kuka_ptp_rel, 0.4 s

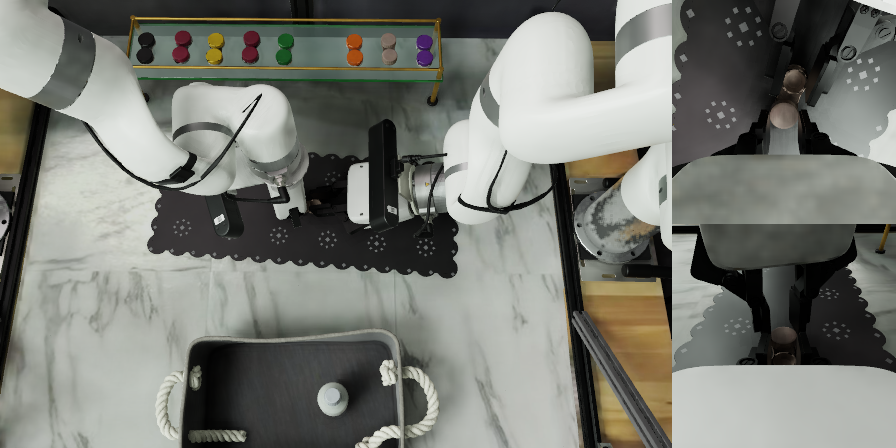R joints -7 24 -28 172 65 180, 40 -43 25, 1 94 -34, 100 -1 0, 21. L joints 5 25 -63 -3 35 171, 37 4 23, 0 -1 -100, -96 -28 0, 26. Camera -340 -81 978, 34 1 -94, 1 -100 -1

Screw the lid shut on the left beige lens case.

R: PTP_REL {A1 -0.06, A2 0.01, A3 0.01, A4 -0.01, A5 0.02, A6 0.00}
R: GRIP(14.8)
L: PTP_REL {A1 1.42, A2 1.22, A3 -2.54, A4 -1.74, A5 3.06, A6 45.24}
L: GRIP(19.9)
